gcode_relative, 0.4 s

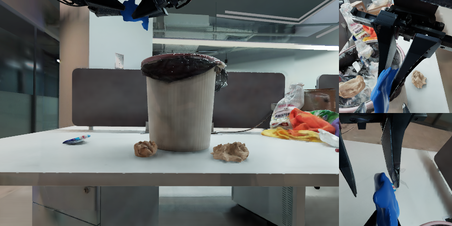R 407 79 350, 31 86 -41, 93 -19 30, 13. L 400 121 362, 22 -92 -32, -97 -17 -18, 35. Camera -47 -18 112, 100 3 -1, 3 -100 2

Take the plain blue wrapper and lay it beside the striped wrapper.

T1 G91 G1 X0.0 Y0.0 Z0.0 A0.0 B0.0 C0.0 S0.0
T2 G91 G1 X1.9 Y-9.9 Z-3.0 A-0.1 B0.2 C-0.1 S35.4
